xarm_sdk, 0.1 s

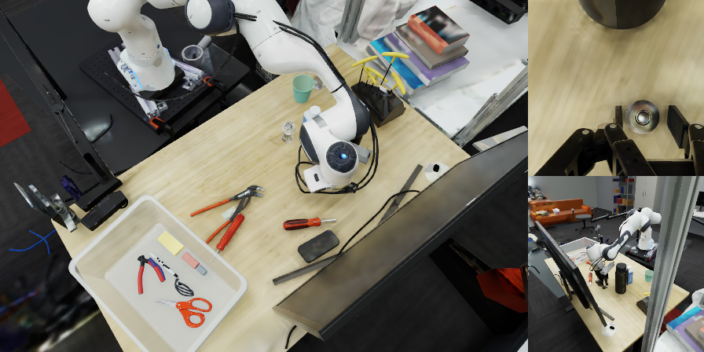R 733 101 13, -8 29 -95, 97 23 -1, 47. Camera 900 -415 1029, -31 34 -89, 75 67 0
arm.set_servo_cartesian([732.8, 100.6, 13.1, -179.5, -17.7, 103.0])
arm.set_gripper_position(453)

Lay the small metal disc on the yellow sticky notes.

arm.set_servo_cartesian([732.7, 99.2, 15.3, -179.8, -17.8, 103.5])
arm.set_gripper_position(458)
